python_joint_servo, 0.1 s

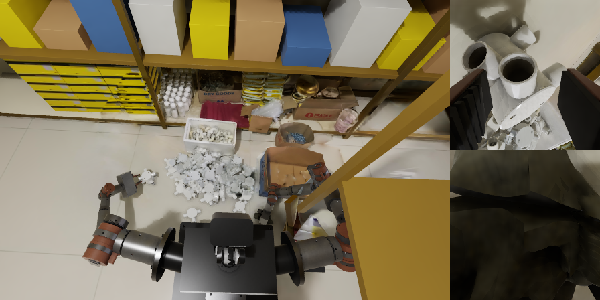R joints -38 75 -22 -67 72 49 8, 255 -255 35, -15 0 -99, 91 -38 -14, 62. L joints -80 -72 65 -76 -68 49 -60, 470 603 97, 64 -36 -68, 77 29 57, 42. Camera -89 23 1607, 47 0 -88, 3 -100 2
right.servo_j([-0.672, 1.301, -0.391, -1.174, 1.255, 0.860, 0.136])
right.gripper.move(0.062)
left.servo_j([-1.388, -1.264, 1.140, -1.333, -1.187, 0.847, -1.047])
left.gripper.move(0.042)

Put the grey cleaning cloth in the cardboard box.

right.servo_j([-0.649, 1.289, -0.393, -1.213, 1.250, 0.874, 0.166])
right.gripper.move(0.021)
left.servo_j([-1.353, -1.268, 1.128, -1.398, -1.168, 0.864, -1.090])
left.gripper.move(0.050)
